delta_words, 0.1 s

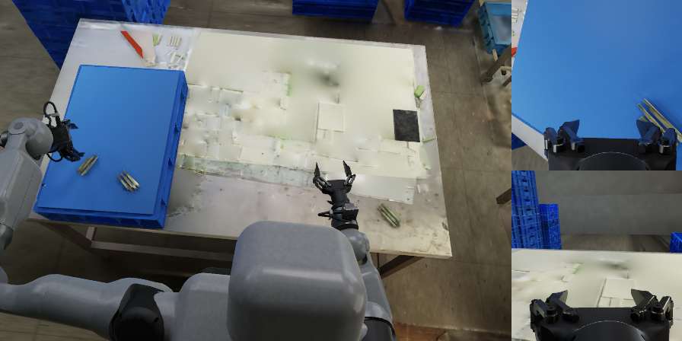R 258 1139 550, -8 24 97, 100 0 8, 89. L -556 1094 603, 1 88 48, 23 47 -85, 82. Camera 1282, 1 91 42, 100 -1 0

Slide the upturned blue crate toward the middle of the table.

L left 37 down 6 away 10 tipnear 3 cw 2 tipleft 5 close 5
